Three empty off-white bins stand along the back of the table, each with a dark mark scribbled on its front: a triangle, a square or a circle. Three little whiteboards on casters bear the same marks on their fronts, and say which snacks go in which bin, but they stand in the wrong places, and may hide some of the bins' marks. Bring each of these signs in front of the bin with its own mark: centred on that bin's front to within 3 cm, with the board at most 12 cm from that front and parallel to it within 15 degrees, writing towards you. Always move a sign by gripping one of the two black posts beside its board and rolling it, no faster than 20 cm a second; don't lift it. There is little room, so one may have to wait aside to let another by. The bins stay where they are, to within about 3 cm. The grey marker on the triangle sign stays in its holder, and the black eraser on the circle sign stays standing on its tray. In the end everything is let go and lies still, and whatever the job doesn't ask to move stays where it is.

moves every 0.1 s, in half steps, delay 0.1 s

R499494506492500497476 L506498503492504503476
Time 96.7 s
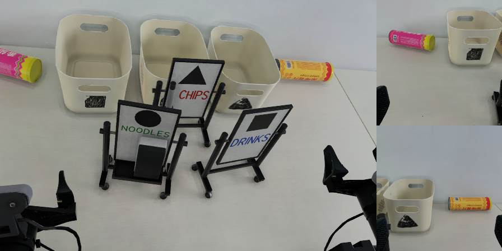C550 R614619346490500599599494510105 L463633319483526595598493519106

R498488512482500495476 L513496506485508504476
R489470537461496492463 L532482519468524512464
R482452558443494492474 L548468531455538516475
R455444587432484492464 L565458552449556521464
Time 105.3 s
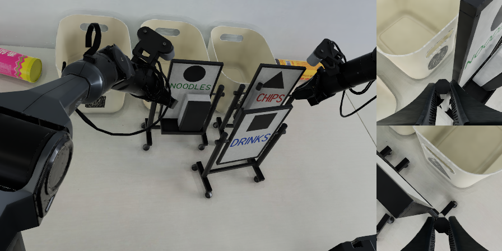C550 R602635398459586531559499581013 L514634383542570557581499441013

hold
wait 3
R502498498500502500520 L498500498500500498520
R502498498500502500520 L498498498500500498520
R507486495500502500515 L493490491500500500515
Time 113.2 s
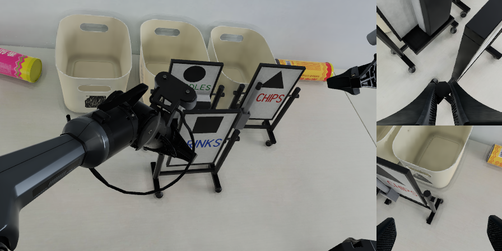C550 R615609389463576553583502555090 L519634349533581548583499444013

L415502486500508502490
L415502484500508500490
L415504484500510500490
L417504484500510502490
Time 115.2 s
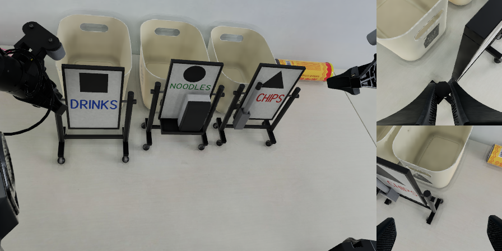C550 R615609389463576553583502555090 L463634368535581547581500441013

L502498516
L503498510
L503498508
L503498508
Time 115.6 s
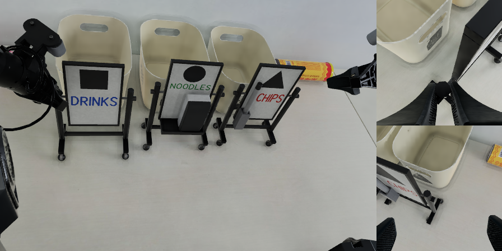C550 R615609389463576553583502555090 L463634369535581547581500441013

L503498507
L503500505
hold
hold
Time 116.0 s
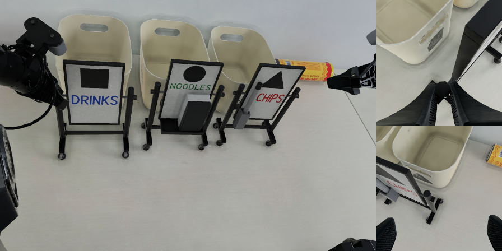C550 R615609389463576553583502555090 L463634370534581548581500442013

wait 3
L500498500500498500520
L500496498500498500520
L495486493500500500515
L490476486
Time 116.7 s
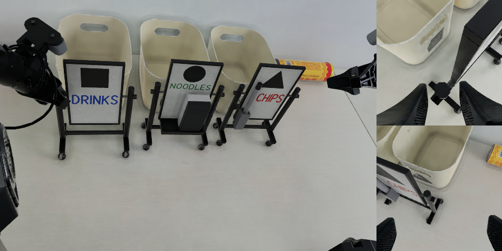C550 R615609389463576553583502555090 L463634370535581548582499443031

L476444466502498500500
L465412449502494500500
L456392439508474497540
L452388437513456494540
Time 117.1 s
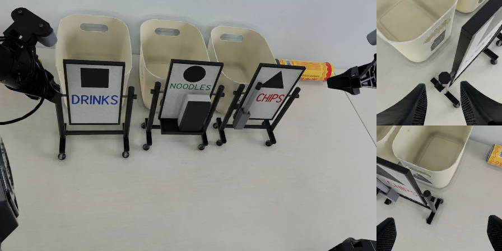C550 R615609389463576553583502555090 L460626367534580550584498446039

L463414448513458494540
L473444460509468493524
L486476474503484496511
L492490483500494498500
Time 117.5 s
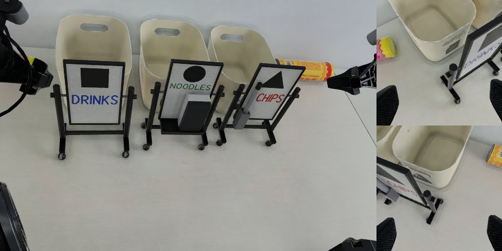C550 R615609389463576553583502555090 L454612360525574562594498465088

L498498486
L502498488
L502498488
L502498488
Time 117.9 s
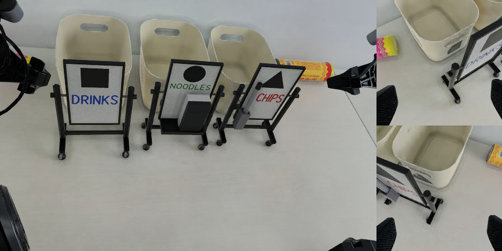C550 R615609389463576553583502555090 L453611360524574563594497467089

L501500490
L501502494
hold
hold
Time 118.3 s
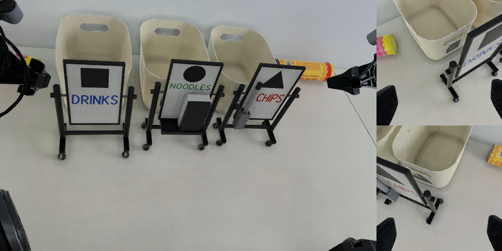C550 R615609389463576553583502555090 L453611359525574562594497467089

hold
hold
hold
hold
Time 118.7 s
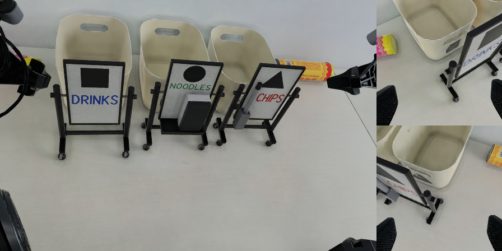C550 R615609389463576553583502555090 L453611358525574562594497467089

hold
hold
hold
hold
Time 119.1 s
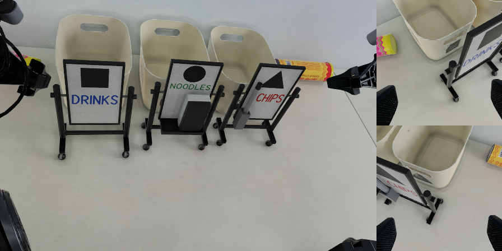C550 R615609389463576553583502555090 L453611358525574562594497467089

hold
hold
hold
hold
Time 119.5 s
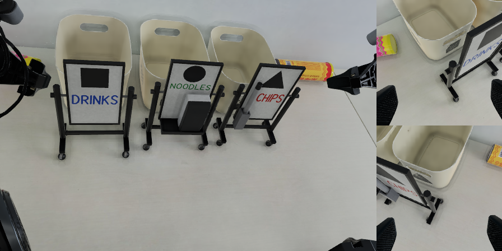C550 R615609389463576553583502555090 L453611358525574562594497467089

done
